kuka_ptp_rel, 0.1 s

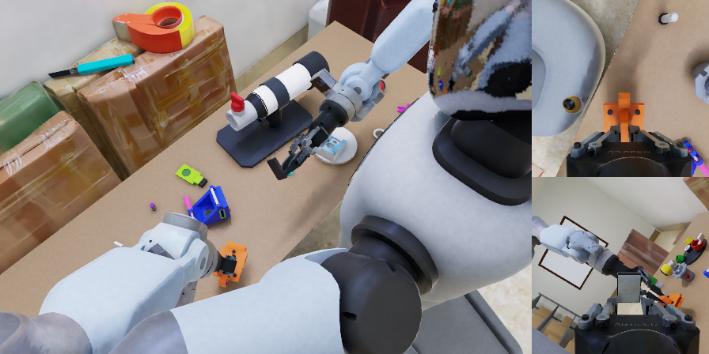R joints -148 -39 63 106 115 9 -57, 276 1 669, -12 99 -4, 53 3 -85, 33. L joints 108 30 -38 -130 104 -23 -5, 257 192 538, 6 -34 -94, 89 44 -11, 12. Camera -15 357 1415, 36 -37 -86, -72 -70 0

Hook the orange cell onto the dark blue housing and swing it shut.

R: GRIP(0.0)
L: PTP_REL {A1 0.16, A2 -0.17, A3 -0.43, A4 0.65, A5 -0.61, A6 0.72, A7 -1.52}
L: GRIP(0.0)
